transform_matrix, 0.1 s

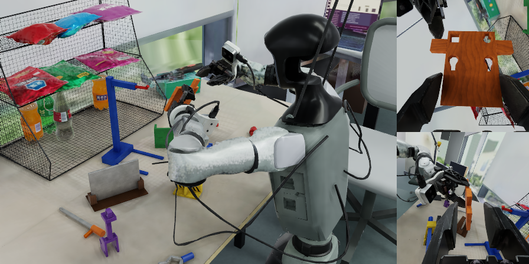R 311 -85 273, 8 99 8, 93 -10 34, 34. L 324 13 247, 68 -74 3, 36 30 -88, 70. Camera -261 819 710, 48 -73 -49, -84 -55 0
right matrix: -0.349 0.934 0.079 0.311 -0.049 -0.102 0.994 -0.085 0.936 0.343 0.081 0.273; gripper: 0.034
left matrix: -0.642 0.361 0.676 0.324 -0.609 0.295 -0.736 0.013 -0.466 -0.884 0.030 0.247; gripper: 0.070

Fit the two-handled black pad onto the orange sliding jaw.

right matrix: -0.357 0.928 0.110 0.314 -0.054 -0.138 0.989 -0.066 0.933 0.347 0.099 0.272; gripper: 0.024
left matrix: -0.641 0.361 0.678 0.324 -0.610 0.297 -0.735 0.013 -0.466 -0.884 0.030 0.247; gripper: 0.029
